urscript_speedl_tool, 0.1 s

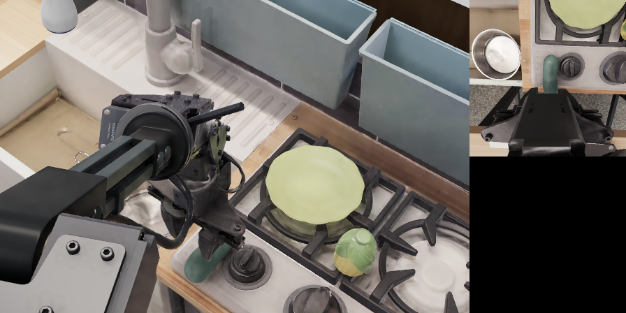R -34 531 330, 0 100 3, 81 2 -59, 28. Camera 594, 0 79 62, 100 0 0

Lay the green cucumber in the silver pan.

speedl(in_tool([-0.002, 0.002, 0.014, 0.00, -0.02, 0.03]), a=5)
rq_move(131)
